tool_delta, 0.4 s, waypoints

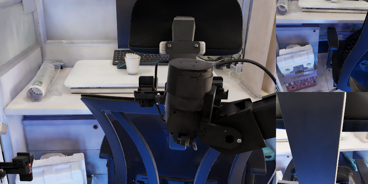R 83 203 571, 7 0 100, 100 -2 -7, 84. L -284 381 564, 17 22 96, 98 -10 -16, 88. Camera 510, 0 37 93, 100 0 0

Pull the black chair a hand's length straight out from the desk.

R504505473505500500504 L500500500
